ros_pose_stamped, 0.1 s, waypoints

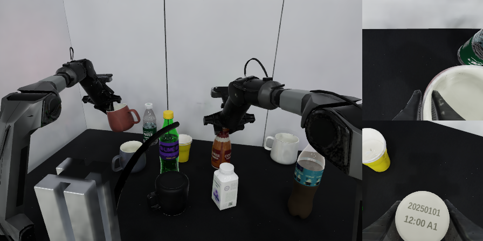R 442 -74 184, 59 22 -78, 34 -94 -1, 36. L 540 355 170, 52 -8 -85, -2 -100 8, 9. Camera -242 -90 512, 89 19 -41, 21 -98 0
right_pose: {position: {x: 0.4417, y: -0.0740, z: 0.1835}, orientation: {x: -0.930, y: -0.160, z: -0.327, w: 0.061}}
right_gripper: {position: 0.0365}
left_pose: {position: {x: 0.5395, y: 0.3554, z: 0.1705}, orientation: {x: 0.962, y: -0.001, z: 0.268, w: 0.044}}
left_gripper: {position: 0.0094}

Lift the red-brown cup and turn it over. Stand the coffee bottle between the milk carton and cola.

right_pose: {position: {x: 0.4255, y: -0.1430, z: 0.1833}, orientation: {x: -0.941, y: -0.029, z: -0.337, w: 0.012}}
right_gripper: {position: 0.0000}
left_pose: {position: {x: 0.4745, y: 0.3033, z: 0.2202}, orientation: {x: 0.938, y: 0.107, z: 0.253, w: 0.211}}
left_gripper: {position: 0.0000}
